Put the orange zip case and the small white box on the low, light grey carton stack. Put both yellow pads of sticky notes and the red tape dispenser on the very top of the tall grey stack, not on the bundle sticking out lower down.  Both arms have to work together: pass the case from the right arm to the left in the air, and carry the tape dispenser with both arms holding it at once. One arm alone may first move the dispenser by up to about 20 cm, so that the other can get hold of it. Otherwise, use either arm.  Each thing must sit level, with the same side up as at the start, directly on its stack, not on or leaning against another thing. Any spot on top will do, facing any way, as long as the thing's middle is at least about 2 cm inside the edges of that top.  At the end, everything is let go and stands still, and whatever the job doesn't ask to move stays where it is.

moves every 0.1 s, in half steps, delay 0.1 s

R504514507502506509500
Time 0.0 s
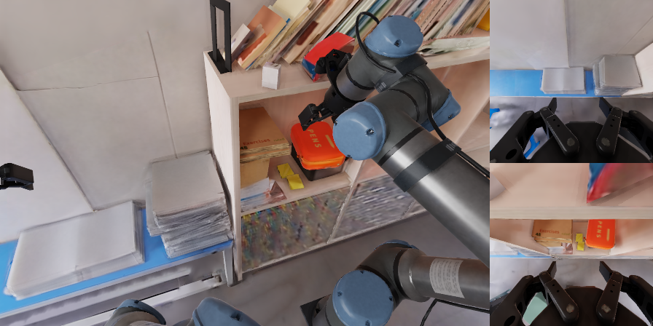C546 R550611391484588544594501533088 L378611334484587547595499532087

R511526513504512516500
R522554526508524533500
R530568535510530542500
R538586543511538552500
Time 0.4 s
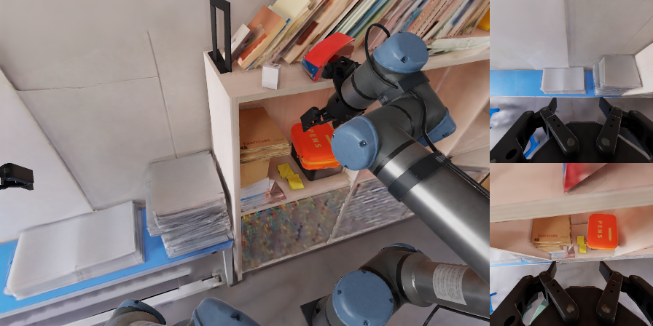C546 R552617394477584549596512524088 L378611334484587547595499532087

R540586545513540553500
R542590544513540555500
R542590544513538555500
R541586540511536552500
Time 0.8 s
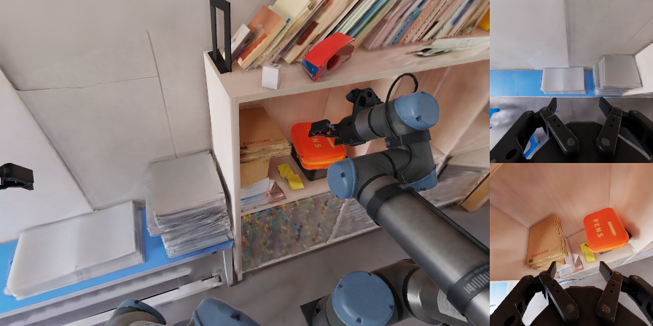C546 R559633403464569563590543503088 L378611334484587547595499532087

R540582537510536550500
R539576533508534548500
R540574531509532546500
R538572528507528543500
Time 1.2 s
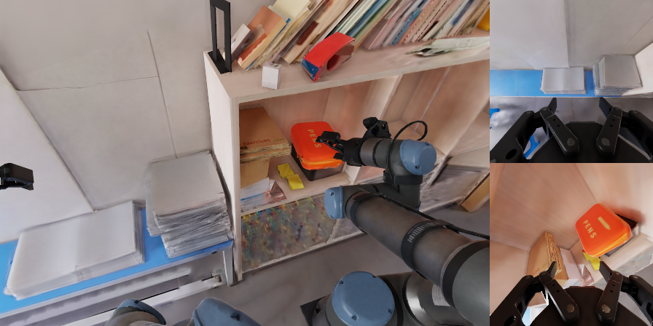C546 R567649410461550577568572488088 L378611334484587547595499532087

R539570526507528543500
R539568525505528543500
R540568523507528543500
R540570521507528543500
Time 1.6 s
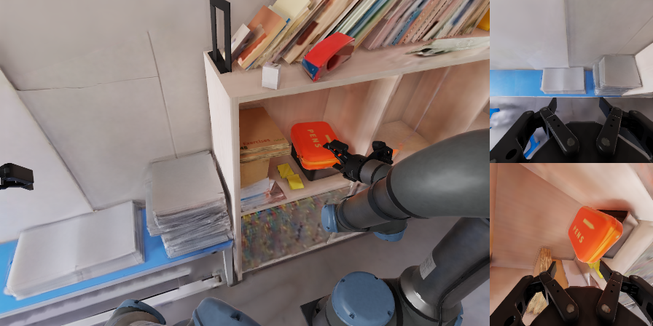C546 R574661415463535586543588482088 L378611334484587547595499532087

R540574521509530546500
R537570516510530542500
R535564515510528540500
R525550508509520529500
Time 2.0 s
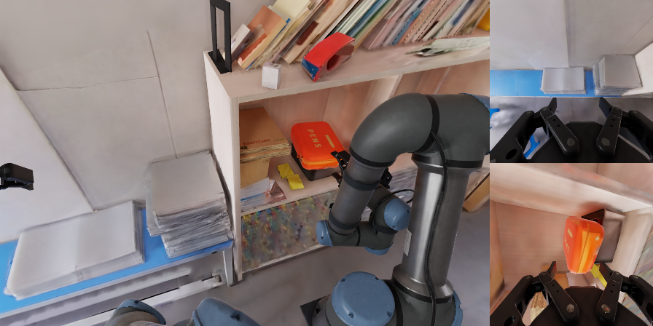C546 R581672418471522593518597482088 L378611334484587547595499532087

R519538505506516524500
R508518500503508511500
R504508501500504506500
hold
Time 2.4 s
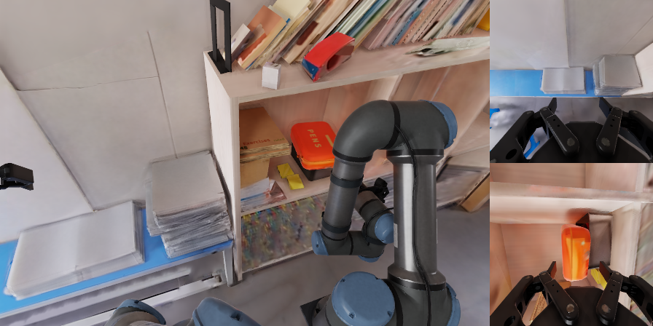C546 R584678419477516596504599485088 L378611334484587547595499532087

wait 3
R496500515
R492502529
R488504545
R487506548
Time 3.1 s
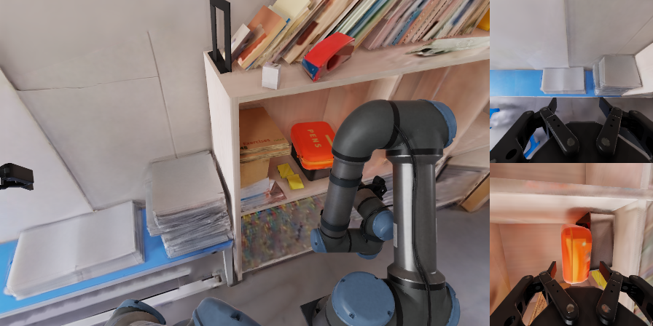C546 R583678422477516596503599485088 L378611334484587547595499532087

R488506546
R491506541
R493506533
R494506531
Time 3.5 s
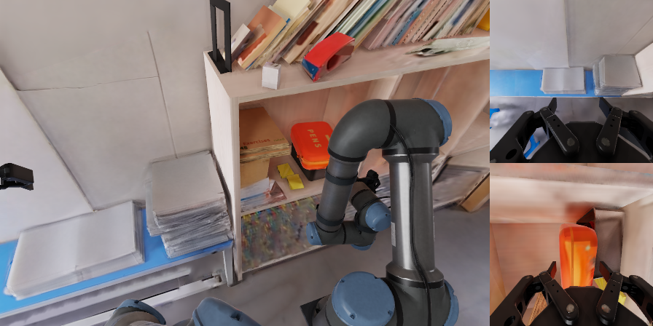C546 R581679430477516596503599485088 L378611334484587547595499532087

R495506519501500498472
R497504510501500498472
R500502500500500500472
R500500500500500500483
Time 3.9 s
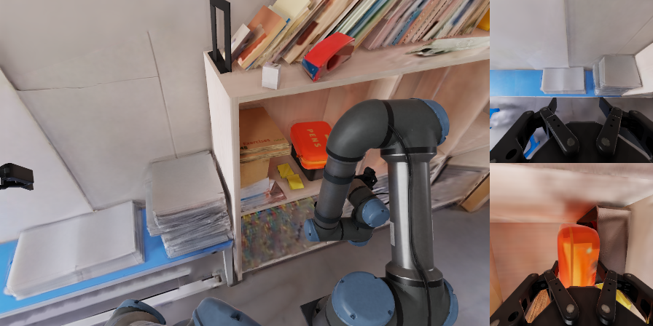C546 R580680433477516596504599485077 L378611334484587547595499532087

R500500500500500500483
R500500500500500500483
hold
hold
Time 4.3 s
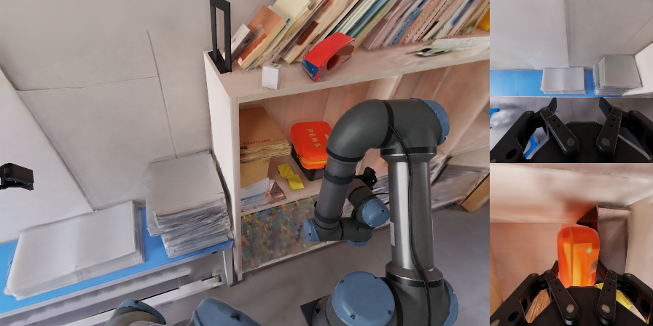C546 R580680433477516596504599485077 L378611334484587547595499533087

hold
hold
R501486496 L521502507503498497500
R502470492 L541504517504496493500
R500444477501498498490 L582508534510494484500
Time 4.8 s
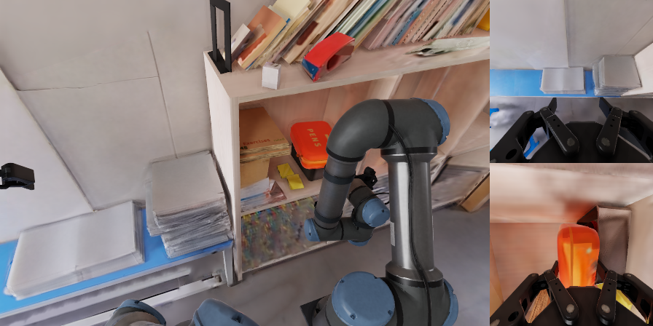C546 R580678433477516596503599485077 L381611335485587548594497534087

R498430467501494498490 L607510542513494481500
R491404456501488498490 L634514549517492475500
R489392456502484501490 L640514551517492473500
R482380456502482501490 L644514552518492472500
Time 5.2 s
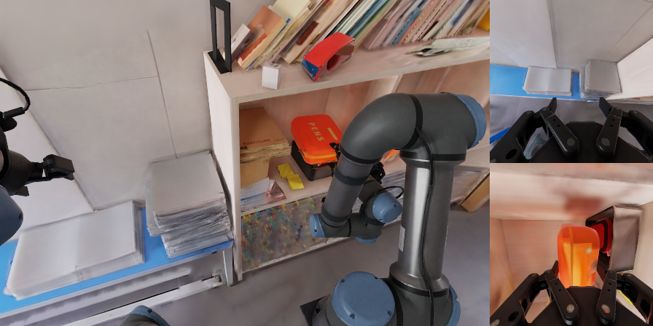C546 R579665427473516595505599485077 L399613342493584554592483537087

R482382458502480501490 L644512552518494470500
R476382459502478501490 L644512550518494470500
R472384456504476501490 L645512548519494468500
R459390452504470501490 L645512546519494468500
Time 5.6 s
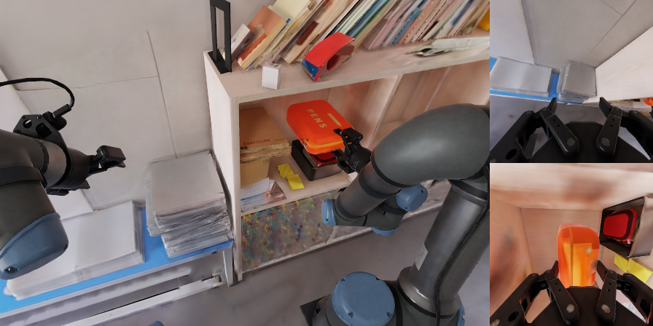C546 R576644419460515591506599487077 L425615352506577564585462537087

R449396448502466501490 L645512546517496467500
R443424448500464500490 L646512544517496465500
R443444450498466499490 L646512544517496465500
R454472463499474498490 L646512542518496463500
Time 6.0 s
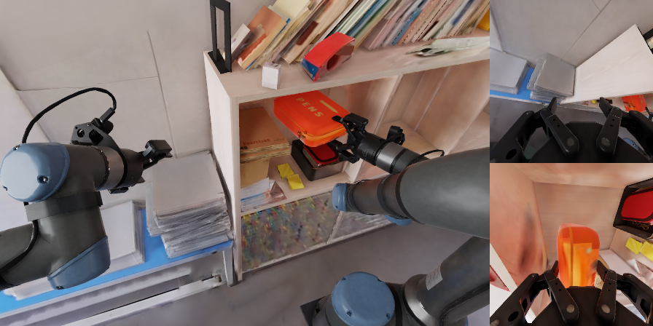C546 R566627410442514581508599489077 L452617360519566573573441534087

R464478472499480498490 L646512542518496463500
R483492487499492498490 L647512540518496463500
R491496494 L647512540518496463500
L647512540518498463500
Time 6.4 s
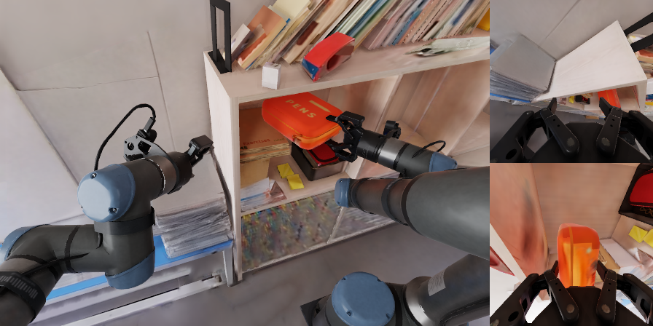C546 R561624406434515574511599489077 L478618368531551580557422528087

L647514540518498461500
L647512538518498461500
L647510538521496460500
L645510538521496460500
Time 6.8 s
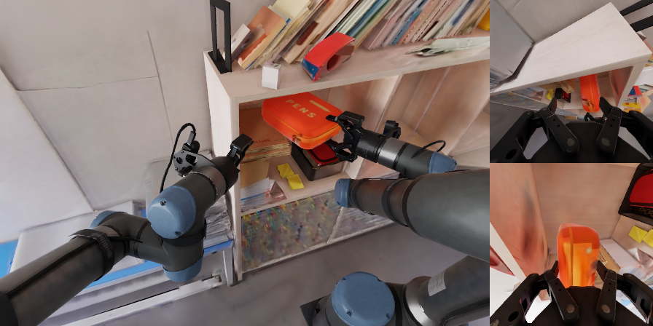C546 R561624406434516574511599489077 L508621376540530587533407517087

L647512538521496458500
L634512533520498462500
L622512530519498466500
L588510521513498474500
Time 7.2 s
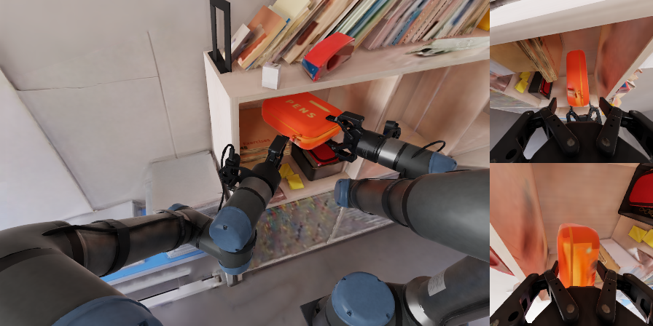C546 R561624406434516574511599489077 L530622381543510590511401506087

L568508518509498480500
L531504508504500491500
L515502504
hold
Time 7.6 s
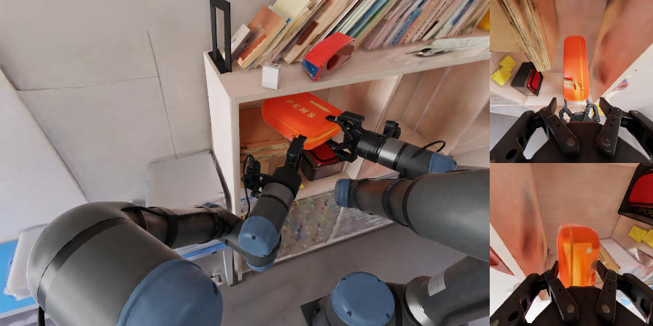C546 R561624406434516574511599489077 L541624384543500590500400500087

hold
hold
L504498516
L510496532500502500500
L520496551498504501500
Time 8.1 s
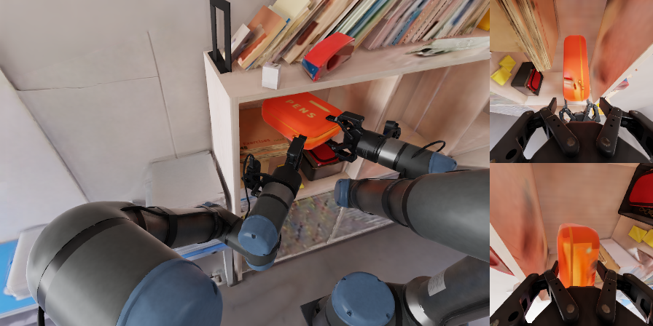C546 R561624406434516574511599489077 L542623385543500590500400500087

L526500560
L527500556
L524502550
L519502538
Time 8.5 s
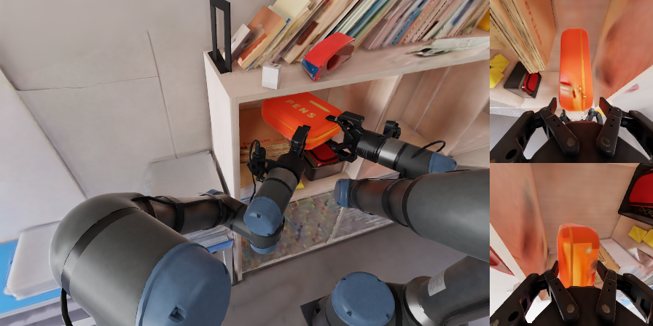C546 R561624406434516574511599489077 L546623396545501589501400501087

L517504537
L509504521500502500472
L503504511500502500472
L500502500500500500474
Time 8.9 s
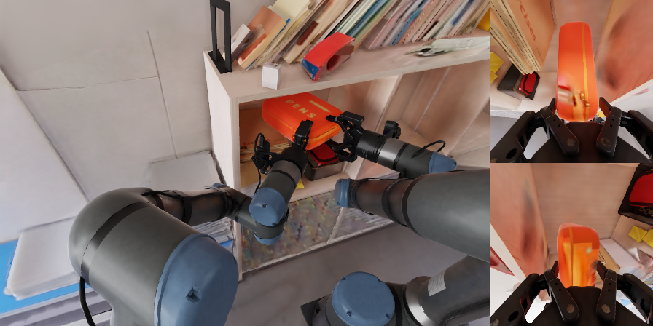C546 R561624406434515574511599489077 L549623400545502589501400501082

L500500500500500500482
L502500501500500500482
L502500501500500500482
hold
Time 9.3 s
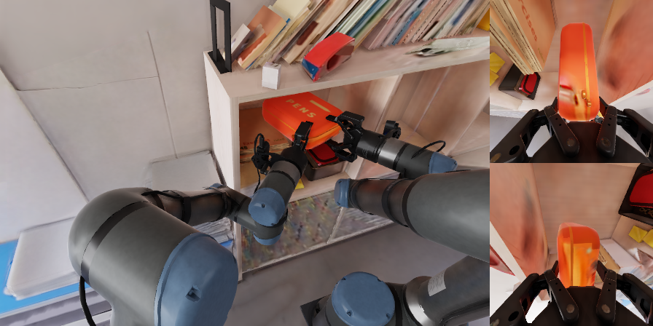C546 R561624406434515574511599489077 L548623400545502589501400502078

hold
hold
hold
R500500500499498502514
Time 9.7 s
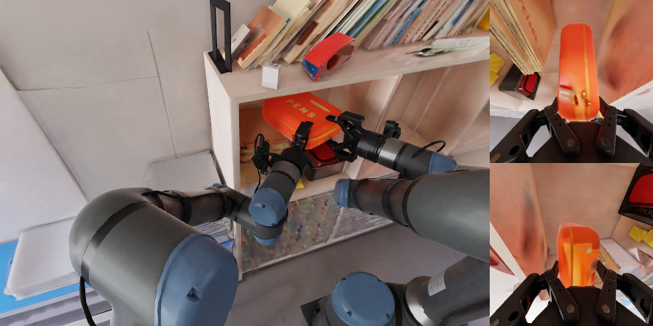C546 R561624406434515574511599489077 L548623400545502589501400502078

R500500500499498502511
R507498498500500500511
R516496496500502500507
R536494489
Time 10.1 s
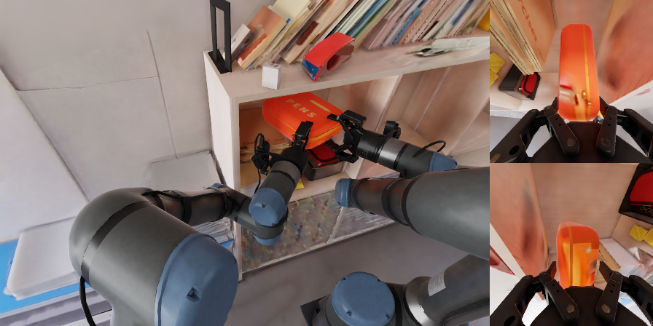C546 R561624405434515574511599489087 L548623400545502589501400502078

R548494483
R562492493
R565494504
R555494512
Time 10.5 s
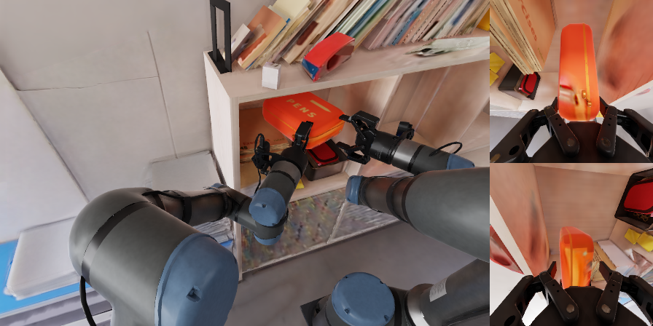C546 R571622404434515574510599489087 L549623400545502589501400501078

R541496509
R519498505
R510500503
hold
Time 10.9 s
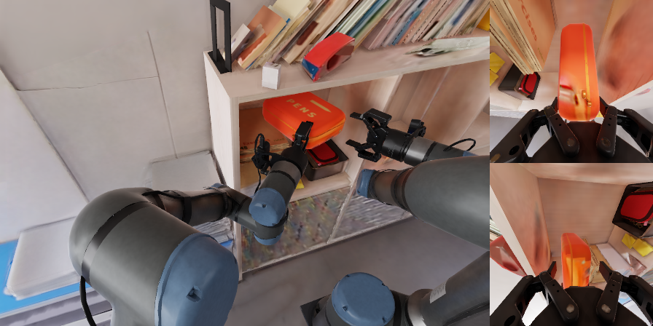C546 R576622405434515574510599489087 L549623400545502589501400501078

hold
L485500480
L471500460496502499490
L452496415494506498490
L442490390490508497490
